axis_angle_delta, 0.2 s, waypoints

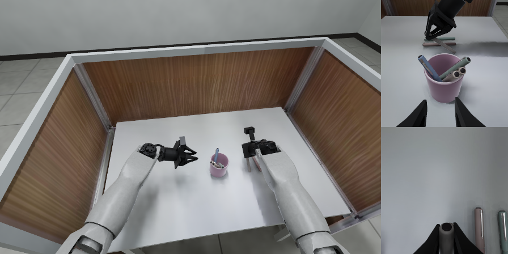R 713 -211 85, 60 16 -78, 25 -97 0, 14. L 620 49 160, 16 -92 -36, -99 -17 0, 29. Base. Camera 158 61 879, 66 1 -75, 0 -100 -1

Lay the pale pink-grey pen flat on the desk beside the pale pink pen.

right position: 0.8 0.3 -2.4; rotation: -0.19 0.98 0.07 2.7; gripper: 0.9
left position: 0.0 0.0 0.0; gripper: 3.0
